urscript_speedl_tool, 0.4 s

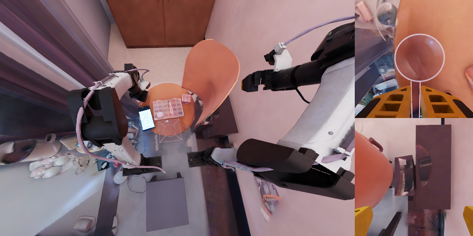R 335 319 253, -6 89 45, 99 1 12, 94. L -192 593 324, 5 99 14, 94 0 -33, 7. Camera 631, 5 95 31, 100 -6 0

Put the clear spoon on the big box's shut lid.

speedl(in_tool([0.000, 0.000, 0.000, 0.00, 0.00, 0.00]), a=5) # right
rq_move(0) # right
speedl(in_tool([0.016, 0.108, -0.058, 0.04, -0.01, -0.30]), a=5) # left
rq_move(248) # left
